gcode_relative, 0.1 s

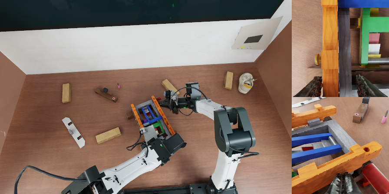R 424 -60 104, 16 92 -35, 98 -18 0, 0. L 227 14 108, 48 14 -87, 33 -94 3, 39. Camera 57 43 865, 48 -3 -88, -7 -100 -1

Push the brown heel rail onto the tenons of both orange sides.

T2 G91 G1 X0.1 Y-0.4 Z0.2 A0.0 B0.0 C0.0 S39.2
